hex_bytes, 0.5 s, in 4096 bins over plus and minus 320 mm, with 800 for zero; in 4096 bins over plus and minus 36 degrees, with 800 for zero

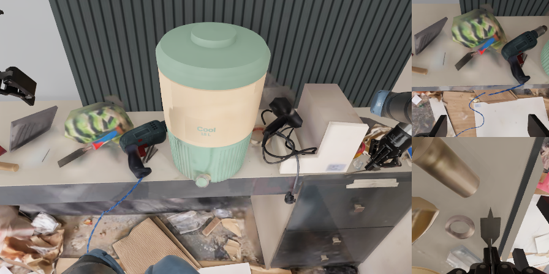R 598 755 683, -42 90 -11, 22 -2 -97, 5. L -379 346 470, 0 88 47, 100 -2 4, 88. Camera 774, 2 68 74, 100 -3 0

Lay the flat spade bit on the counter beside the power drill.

7AE83676B7F7802803FFC800800800800800800000
